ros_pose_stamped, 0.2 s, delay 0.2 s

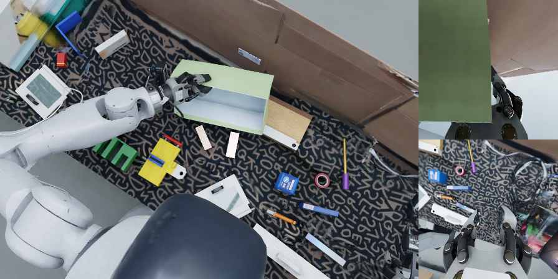R 331 -446 236, 50 18 -85, 34 -94 0, 41. L 475 204 214, 82 -51 -26, 44 28 85, 2. Camera 185 14 1272, 14 9 -99, 53 -85 0
right_pose: {position: {x: 0.3309, y: -0.4461, z: 0.2357}, orientation: {x: -0.947, y: -0.167, z: -0.270, w: 0.045}}
right_gripper: {position: 0.0408}
left_pose: {position: {x: 0.4750, y: 0.2040, z: 0.2139}, orientation: {x: 0.580, y: 0.540, z: 0.156, w: 0.590}}
left_gripper: {position: 0.0024}

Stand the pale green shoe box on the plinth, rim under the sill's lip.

right_pose: {position: {x: 0.3309, y: -0.4461, z: 0.2358}, orientation: {x: -0.947, y: -0.167, z: -0.270, w: 0.045}}
right_gripper: {position: 0.0397}
left_pose: {position: {x: 0.4863, y: 0.1587, z: 0.2143}, orientation: {x: 0.601, y: 0.467, z: 0.200, w: 0.617}}
left_gripper: {position: 0.0000}
